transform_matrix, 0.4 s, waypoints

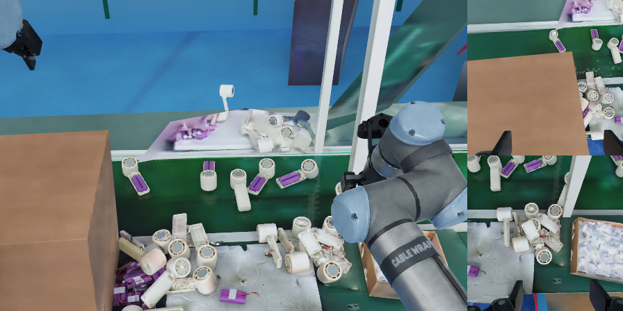R 384 -333 425, 46 0 -89, 3 -100 1, 68. L 382 342 733, 46 -1 -89, -2 -100 0, 88. Camera -400 -29 1120, 80 -2 -60, -2 -100 0
right matrix: 0.886 0.034 0.463 0.384 0.036 -0.999 0.003 -0.333 0.463 0.014 -0.886 0.425; gripper: 0.068
left matrix: 0.887 -0.020 0.461 0.382 -0.017 -1.000 -0.009 0.342 0.461 0.000 -0.887 0.733; gripper: 0.088

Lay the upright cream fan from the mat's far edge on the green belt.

right matrix: 0.927 0.108 0.360 0.431 0.109 -0.994 0.017 -0.233 0.360 0.024 -0.933 0.338; gripper: 0.069
